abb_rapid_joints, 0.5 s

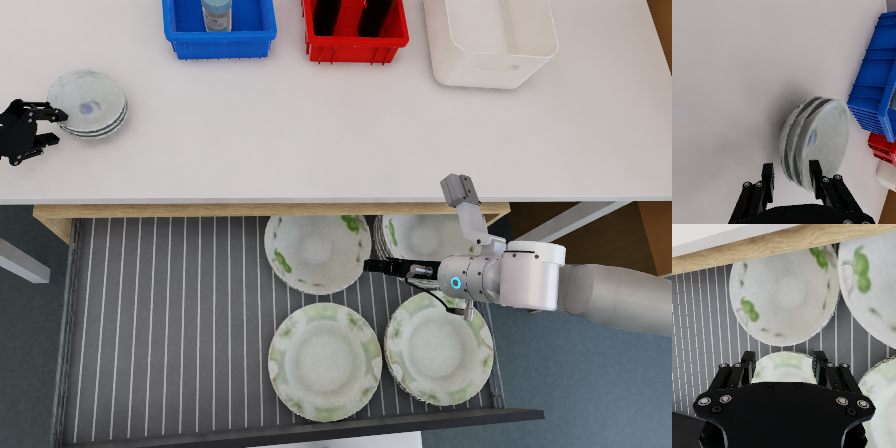R joints 47 41 -86 -112 124 7 -52, 323 -14 12, 26 40 -88, -1 -91 -42, 50. L joints -41 59 53 -44 -135 53 2, 519 469 53, 57 -46 -68, 52 -44 73, 34. Camera 150 195 728, 32 -18 -93, -5 -98 17
T_ROB_R: MoveAbsJ [47.1,41.3,-85.9,-111.5,123.6,7.4,-51.7], vmax, fine, tool0;
T_ROB_R: g_MoveTo 50.0;
T_ROB_L: MoveAbsJ [-41.2,59.4,53.1,-43.9,-135.3,53.2,1.7], vmax, fine, tool0;
T_ROB_L: g_MoveTo 34.2;

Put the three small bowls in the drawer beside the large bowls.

T_ROB_R: g_MoveTo 51.0;
T_ROB_L: MoveAbsJ [-42.6,53.1,51.2,-37.2,-130.1,53.8,0.0], vmax, fine, tool0;
T_ROB_L: g_MoveTo 33.7;
